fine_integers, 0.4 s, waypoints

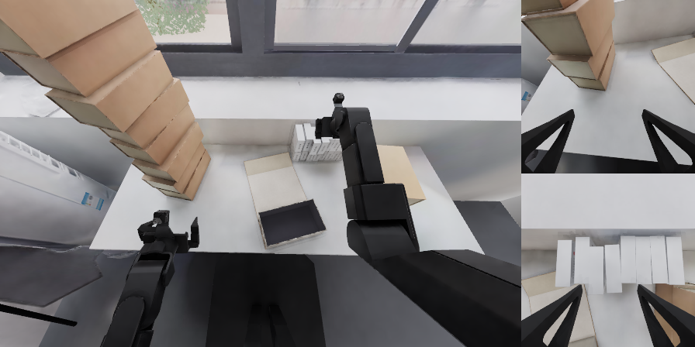R 658 -227 192, 51 1 -86, 0 -100 -1, 80. L 342 274 148, 82 10 -56, 2 -99 -16, 99. Base. Camera 216 23 650, 50 0 -86, 0 -100 0
65842,-22669,19155,-30241,-36,-8293,8048,34171,27434,14791,-26512,831,-13896,9893,0,0,0

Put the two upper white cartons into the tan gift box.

63531,-22191,18612,-30265,252,-8297,9980,34185,27432,14785,-26501,834,-13911,9893,-15,-7,2
